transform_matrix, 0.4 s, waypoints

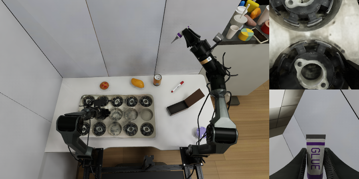R 411 -197 653, 62 60 50, 78 -43 -46, 23. L 294 289 31, 31 -1 -95, -2 -100 1, 83. Camera -111 17 1082, 50 2 -87, -1 -100 -3
right matrix: 0.062 0.781 0.622 0.411 -0.676 -0.425 0.601 -0.197 0.734 -0.458 0.502 0.653; gripper: 0.023
left matrix: 0.950 -0.018 0.311 0.294 -0.015 -1.000 -0.011 0.289 0.312 0.005 -0.950 0.031; gripper: 0.083

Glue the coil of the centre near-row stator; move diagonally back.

right matrix: 0.060 0.784 0.618 0.408 -0.673 -0.425 0.605 -0.196 0.737 -0.452 0.502 0.655; gripper: 0.010
left matrix: 0.962 -0.016 0.272 0.282 -0.016 -1.000 -0.002 0.292 0.272 -0.002 -0.962 0.021; gripper: 0.098
